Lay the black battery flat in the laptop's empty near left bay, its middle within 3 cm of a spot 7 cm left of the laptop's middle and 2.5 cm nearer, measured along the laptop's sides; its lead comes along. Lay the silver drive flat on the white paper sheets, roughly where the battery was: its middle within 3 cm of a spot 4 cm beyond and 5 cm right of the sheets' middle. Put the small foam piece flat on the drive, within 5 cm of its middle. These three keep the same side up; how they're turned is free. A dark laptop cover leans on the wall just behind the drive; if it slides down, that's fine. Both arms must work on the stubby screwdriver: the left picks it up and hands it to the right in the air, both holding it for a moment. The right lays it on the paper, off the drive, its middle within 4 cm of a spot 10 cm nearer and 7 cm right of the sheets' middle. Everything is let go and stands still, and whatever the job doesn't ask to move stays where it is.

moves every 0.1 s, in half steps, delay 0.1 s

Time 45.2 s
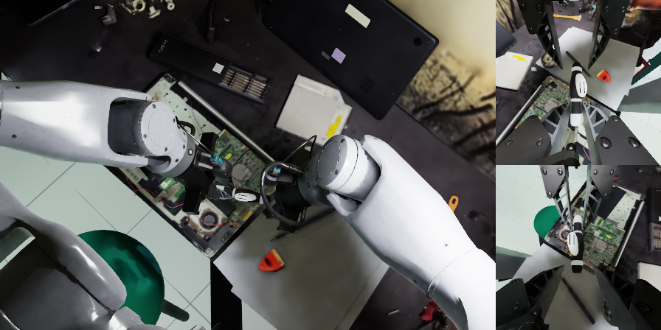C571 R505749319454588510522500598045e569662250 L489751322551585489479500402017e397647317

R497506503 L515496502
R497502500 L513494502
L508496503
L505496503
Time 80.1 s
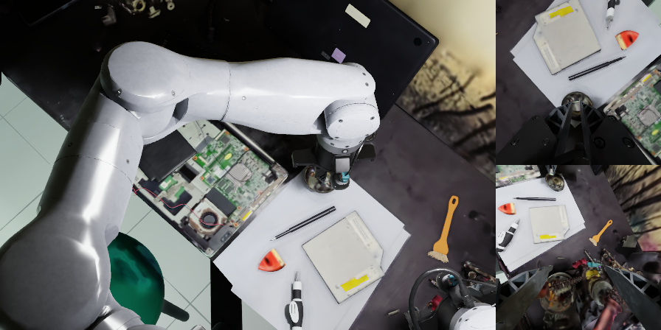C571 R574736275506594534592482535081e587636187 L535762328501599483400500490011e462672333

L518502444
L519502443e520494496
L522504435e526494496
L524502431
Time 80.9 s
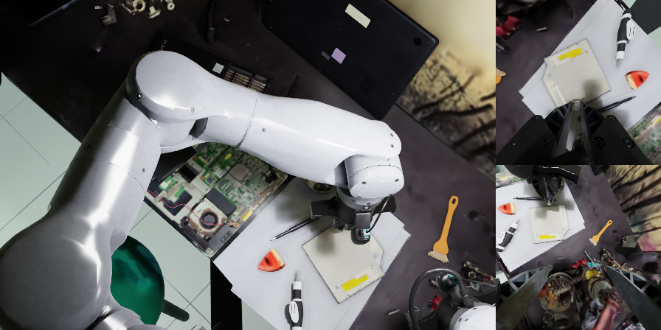C571 R574736275506594534592482535081e587634189 L541764308501598483400500492011e469674330

L507520478
L507516481
L505512485
L505510488
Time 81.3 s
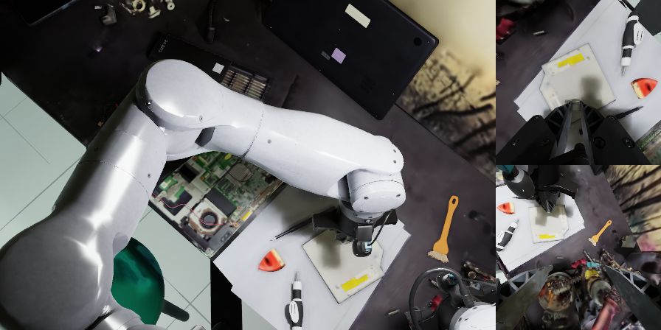C571 R574736275506594534592482535081e587633189 L542768305501598483400500492011e471676329

L506510489
L506508489
Re498490507 L505508490
Re499490508 L505508490
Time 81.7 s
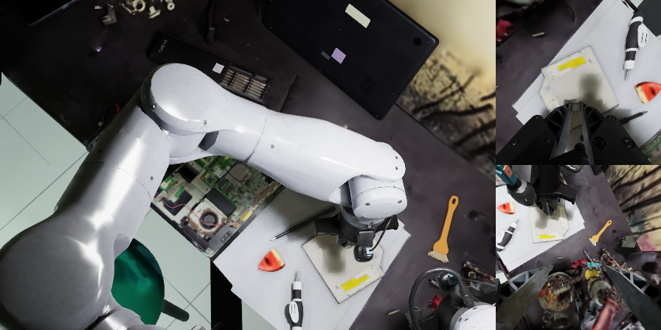C571 R574736275506594534592482534081e587633189 L543769303501598483400500492011e472677328

L503506492
L502502493
L502502496
L503502497
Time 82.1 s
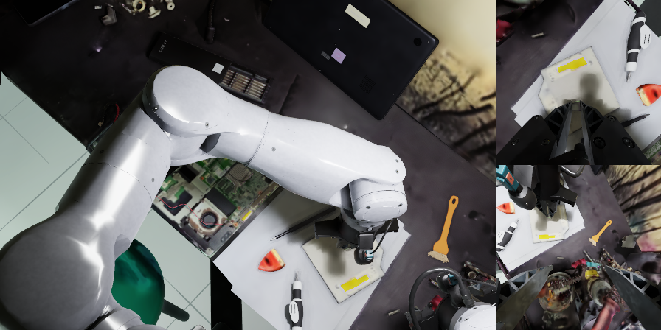C571 R574736275506594534592482534081e587632190 L543770302501598483400500492011e473677328

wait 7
L499504499
L500510497
L500512497
L500512497
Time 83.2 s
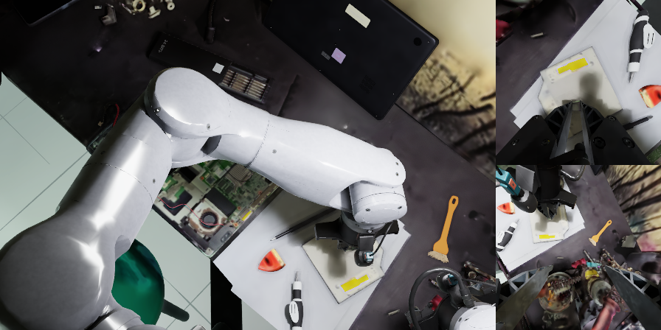C571 R574736275506594534592482534081e587632190 L544771302501598483400500492011e473678327

L499512499
L499512499
L499510501
L500510500
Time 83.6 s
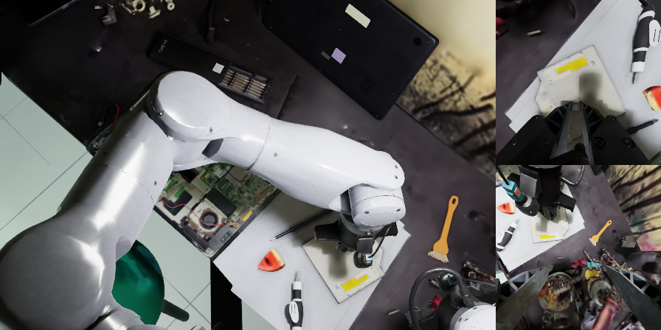C571 R574736275506594534592482534081e587632190 L544773301501598483400500492011e473679326

L500510500
L500500500
L500500500
L500498500
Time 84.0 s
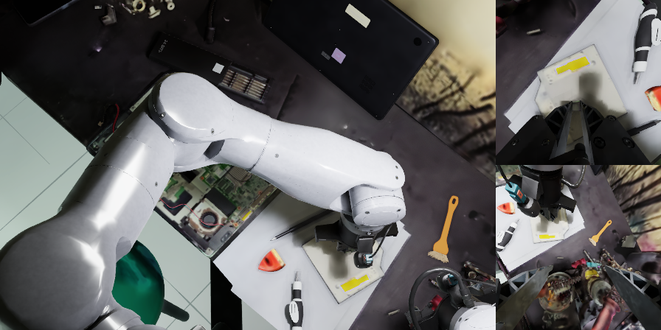C571 R574736275506594534592482534081e587632190 L544774301501598483400500492011e474679326

L499496501
L499496501
L499496501
L497498503
L498498504
L498498504
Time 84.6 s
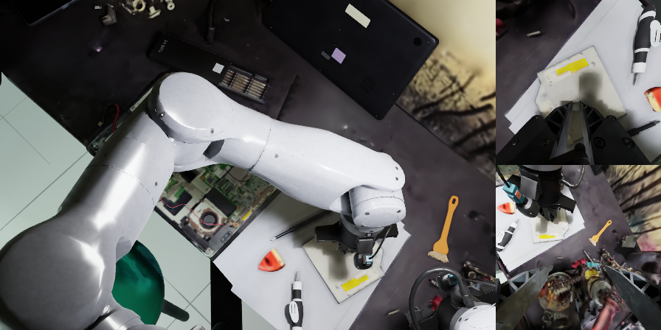C571 R574736275506594534592482534081e587632190 L544774301501598482400500492011e474679326

L498498504
hold
hold
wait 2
L500498500500500500540
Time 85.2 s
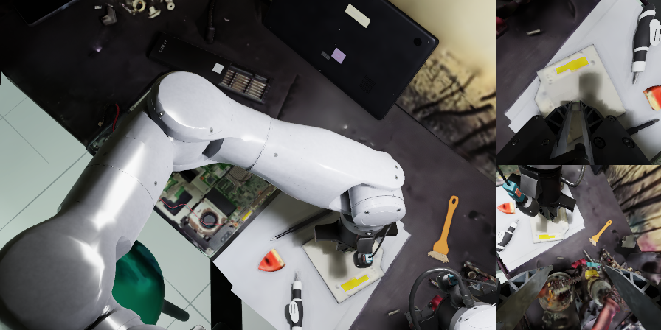C571 R574736275506594534592482534081e587632190 L544773302501598483400500492011e473679327

L500498500500500500540
L500480500500500500540
L499462501500500500540
L497432505499500499529
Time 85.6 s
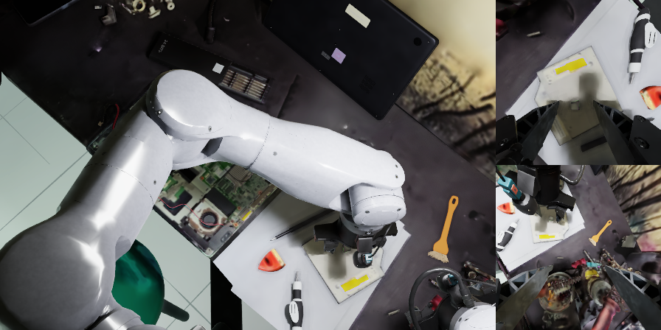C571 R574736275506594534592482534081e587632190 L543770301501598483400499492069e472677328

L491414508500500500514
L488406516
L485406516
L480408520
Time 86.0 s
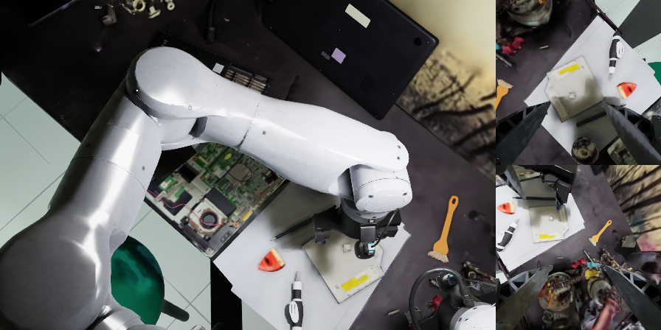C571 R574736275506594534592482534081e587632190 L540752303500598482400498492082e468669332

L479408521e466434522
L488444513e481452514
L499480511
hold
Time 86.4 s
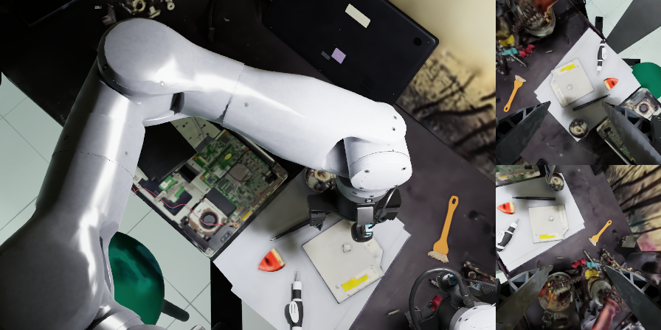C571 R574736275506594534592482534081e587632190 L537741306501598482400499492082e464661335

hold
hold
hold
hold
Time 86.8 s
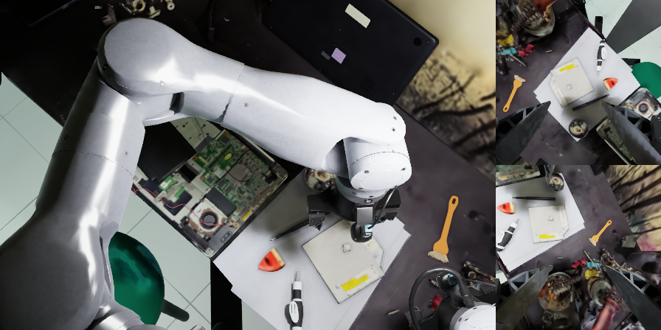C571 R574736275506594534592482534081e587632190 L537741306501598482400499492082e464661335

hold
hold
hold
hold
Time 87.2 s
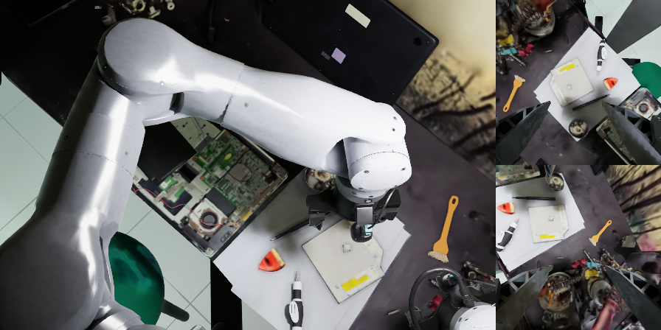C571 R574736275506594534592482534081e587632190 L537741306501598482400499492082e464661335

hold
hold
hold
hold
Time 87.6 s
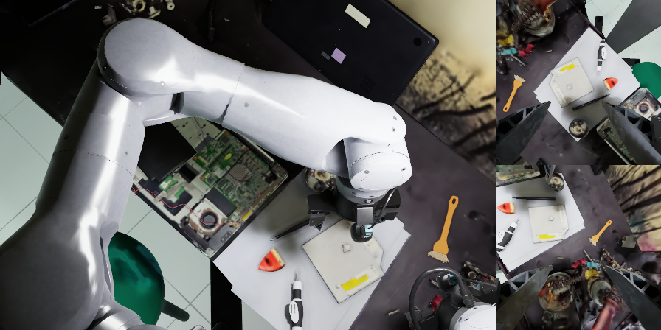C571 R574736275506594534592482534081e587632190 L537741306501598483400499492082e464661335

done
